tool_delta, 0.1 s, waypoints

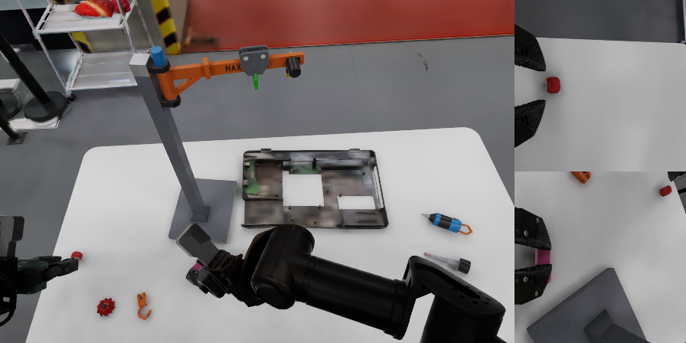R -187 824 294, -52 76 38, 59 1 80, 18. L -497 799 305, 5 84 54, 100 -1 -8, 36. Camera 845, -4 82 56, 100 5 0

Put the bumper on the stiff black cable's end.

R498503500500499499482 L499501500501500499501
